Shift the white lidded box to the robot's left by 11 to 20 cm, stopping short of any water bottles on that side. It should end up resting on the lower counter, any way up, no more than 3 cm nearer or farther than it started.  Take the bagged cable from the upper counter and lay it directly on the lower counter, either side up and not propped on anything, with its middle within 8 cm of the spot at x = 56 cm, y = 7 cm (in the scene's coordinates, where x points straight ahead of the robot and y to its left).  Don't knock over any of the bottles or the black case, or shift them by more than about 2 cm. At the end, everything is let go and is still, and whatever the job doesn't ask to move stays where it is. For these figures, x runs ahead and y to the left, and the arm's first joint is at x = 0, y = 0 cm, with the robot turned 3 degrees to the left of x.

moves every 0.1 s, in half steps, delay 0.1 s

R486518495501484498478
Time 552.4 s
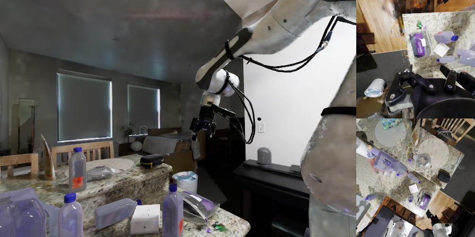C499 R527532421476597502422482440088e589443312

R470534489503468497478
R459550484505454495482
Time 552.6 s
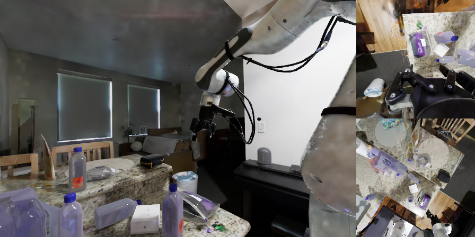C499 R525533421476597501425482437075e588443313

R452562484505448495491
R451566486507446494500
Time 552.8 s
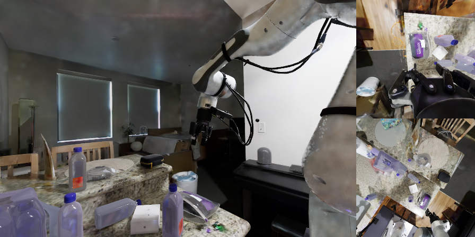C499 R522537419478598499433484428066e587443315

R452566490507444496500
R454564490507444496500
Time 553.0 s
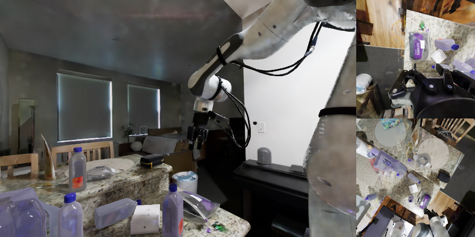C499 R518542417480598497443486419066e585443318

R454562490508444498500
R452560490508444498500
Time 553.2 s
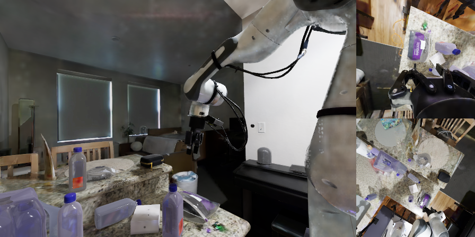C499 R515546416482598495454488412066e582442321

R451560488506444498500
R449560489506444498500
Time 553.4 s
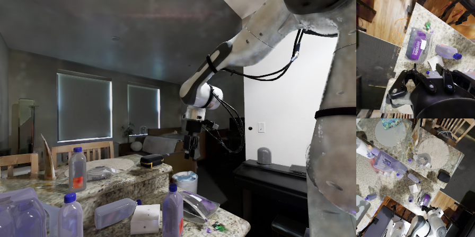C499 R511551415485599494466489406066e579443323

R449560489506444498500
R447560489506442498500
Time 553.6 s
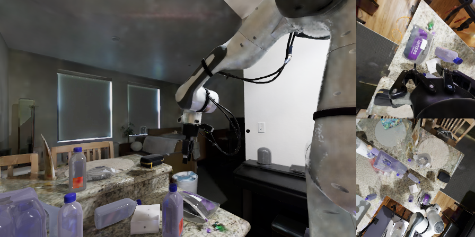C499 R508555413487599493479491403066e576443325

R445558490506442498500
R444558492506444498500
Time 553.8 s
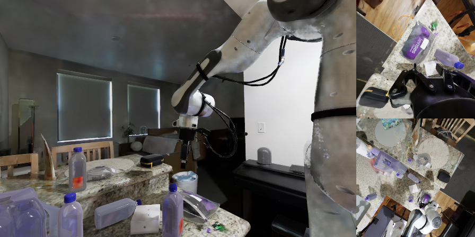C499 R505560411489599493493492401066e573443327

R445556494506444498500
R443556495506444498500
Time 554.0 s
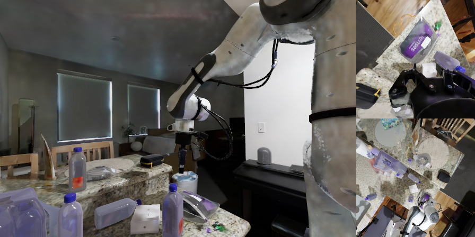C499 R501564410491599492507493400066e569444329

R443556495506444498500
R443558495506444498500
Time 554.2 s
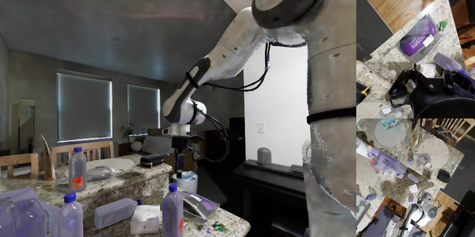C499 R498568409494600492520494402066e565445331

R443558495506444498500
R443558495505444497500
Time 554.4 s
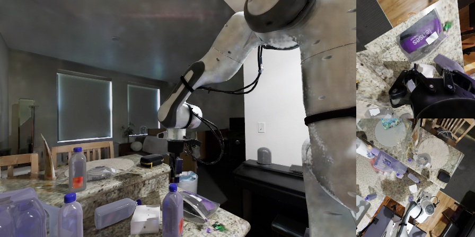C499 R494573407496600493534494406066e561446333

R443558497505444497500
R446554498507446496500
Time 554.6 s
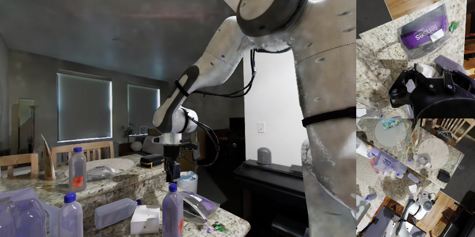C499 R490577406498600493546495411066e557447334

R453550502508450498500
R462542504506458498500
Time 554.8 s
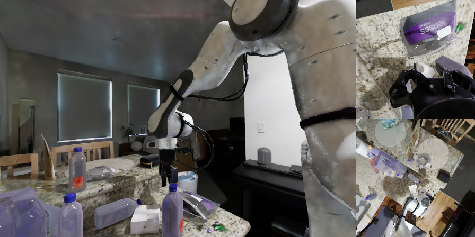C499 R487581404500600494556495417066e553449336

R475526507506470498500
R480520510504474499500
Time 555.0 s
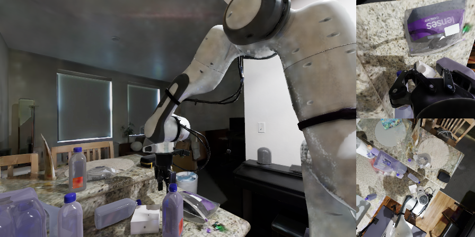C499 R485584404501600494562495422066e550450337

R480514510504478499500
R479514508504478499500
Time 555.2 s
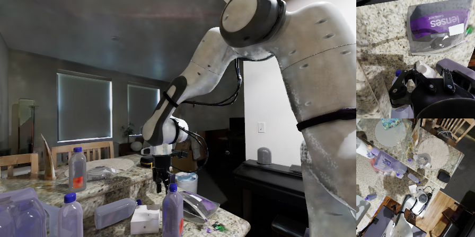C499 R484585404502600494566495425066e549451338

R481514507506480498500
R481514505506480500500
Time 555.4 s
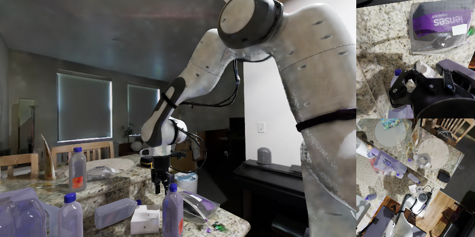C499 R483586404502600495569495428066e548451338

R481516505504480501500
R483514505504480501500
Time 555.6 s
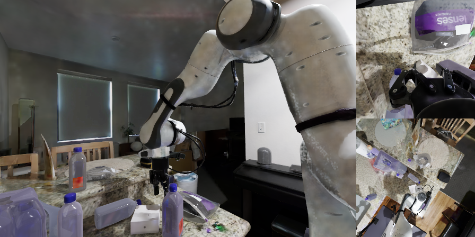C499 R482587403503600496571495430066e547452338

R486510508504484499500
R490506509504490501500
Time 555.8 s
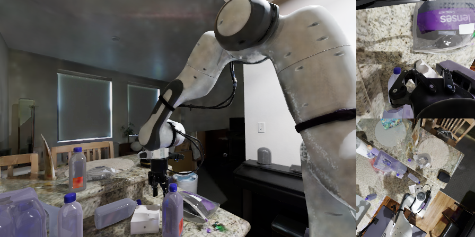C499 R481588403503600496574495433066e546452338

R492502510502492501500
R494500510502494501500
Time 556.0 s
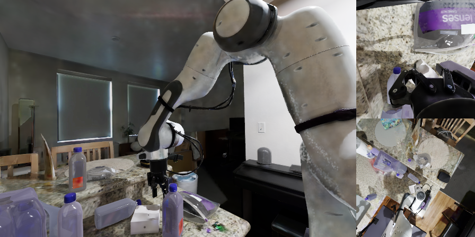C499 R481589403503600496574495433066e546452339

R494498510502494501500
R494498510
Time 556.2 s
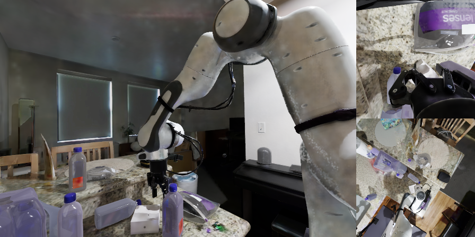C499 R481589403503600496575495434066e545453339

R496498507
R497500505
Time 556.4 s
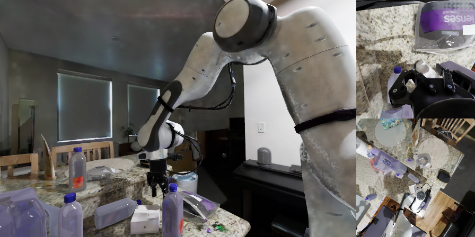C499 R480589404503600497576496435066e545453339

hold
hold
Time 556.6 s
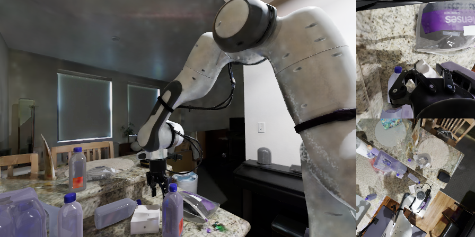C499 R480589404503600497576496435066e545453339

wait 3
R501530502
R500560500
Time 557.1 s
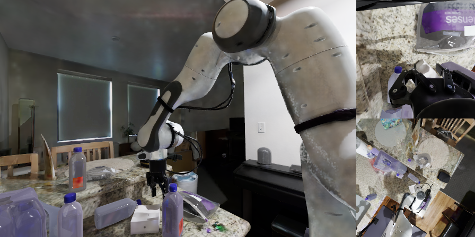C499 R480589404503600498576496435066e545453339

R502560499
R495570491
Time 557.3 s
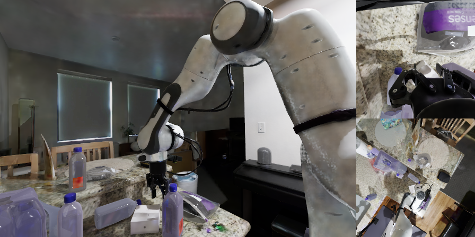C499 R480593405503600498576496436066e543454341

R490568484
R473548470
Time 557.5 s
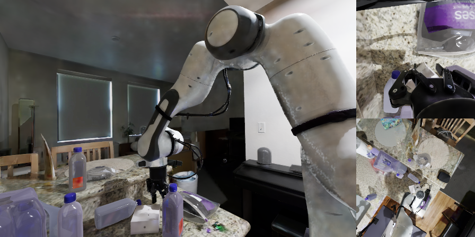C499 R480599404504600498577496436066e540456342

R463528456
R451510447
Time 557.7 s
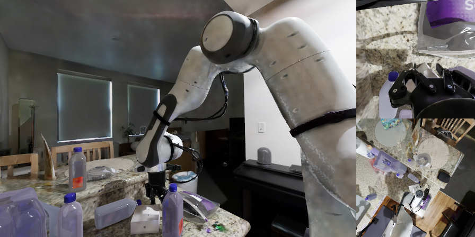C499 R478602402504600498578496437066e538458343

R445498440499506502500
R441494435499508502500
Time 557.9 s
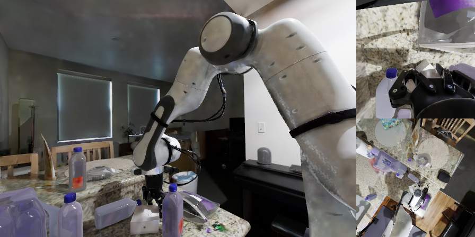C499 R475603398504600498578496438066e537458342

R441496433499508502500
R442498431498508501500
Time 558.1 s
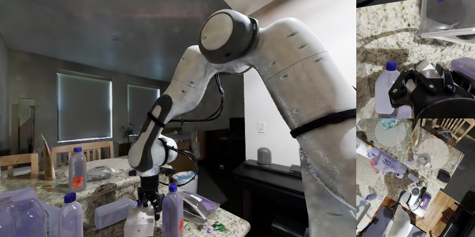C499 R470602394503600498578496438066e536458341

R443498433498510501500
R445500434500510500500
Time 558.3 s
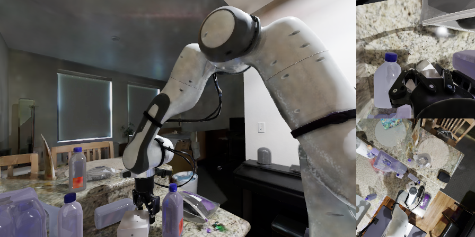C499 R466602389502600498578497438066e535458339

R448500437499508498500
R462500452499508498500
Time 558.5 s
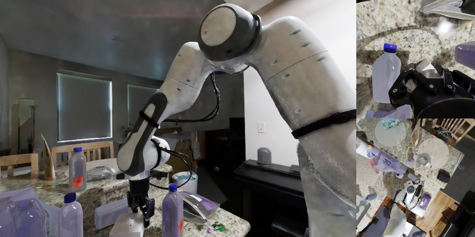C499 R462602385502600498578497438066e534459338

R468500457499508498500
R474500464499508496500
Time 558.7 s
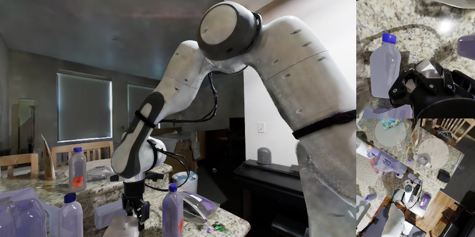C499 R459602382502600498578497438066e533459337

R477500467499508496500
R479500468499508496500
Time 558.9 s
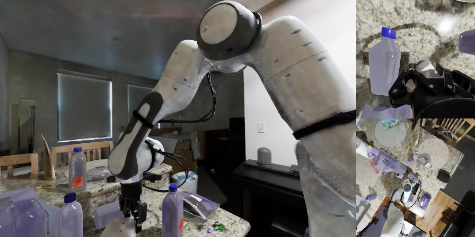C499 R458602380501600498578498437066e532459336

R485500473499506496500
R487500475499506496500
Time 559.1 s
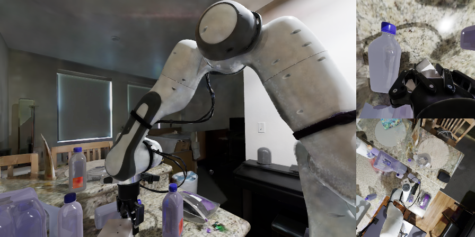C499 R456602378501600498578498437066e531460336

R489498476499506496500
R489498476499506496500
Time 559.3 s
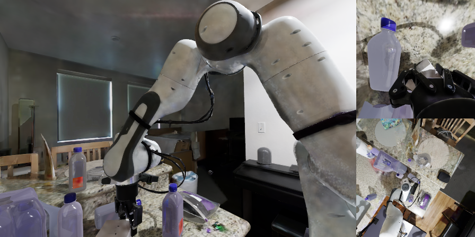C499 R455602378501600498578498437066e531460336

R492498477499506496500
R492498477498506494500
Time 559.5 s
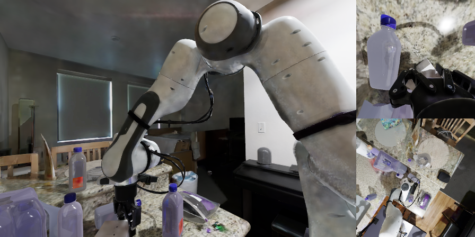C499 R454602377501600498578498437066e531460335

R494498479498508494500
R497500480498508494500
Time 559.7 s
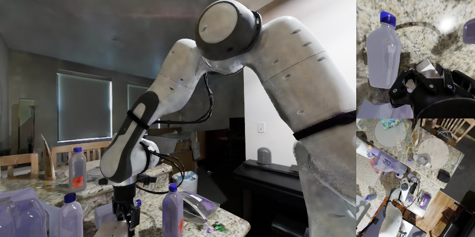C499 R453602376501600498578498437066e531460335

R500500484498506494500
R502498485498506494500
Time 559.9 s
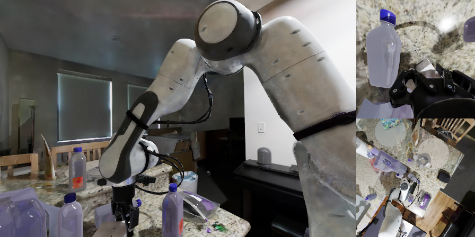C499 R453602376501600498578498437066e530460335

R503498487498506494500
R503498487498506494500
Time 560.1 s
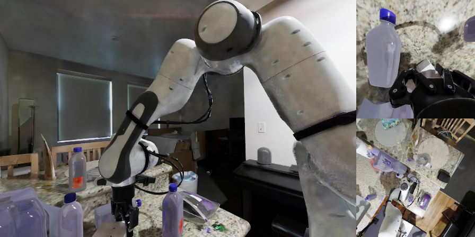C499 R453602375501600498578498437066e530460335

R503498487498506494500
R503498489498504494500
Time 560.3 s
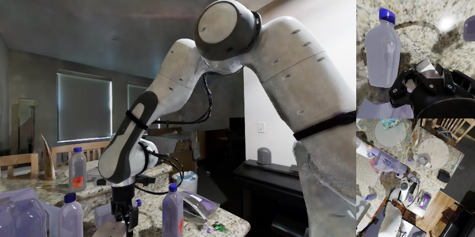C499 R453602375501600498577497436066e530460335

R504498493
R504500499
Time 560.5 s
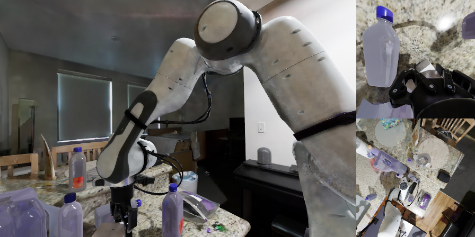C499 R453602373503600497576496436066e530460335

R505500503
R503500505
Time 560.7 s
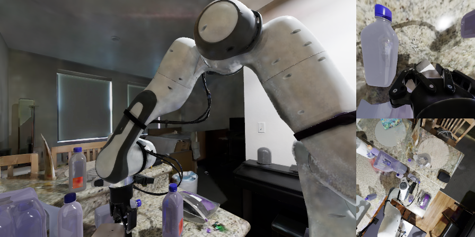C499 R453602373503600497576496435066e530460334

R503500505
R502500506
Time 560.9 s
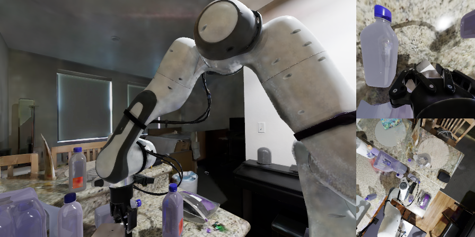C499 R453602373503600497576496435066e530460334

hold
hold
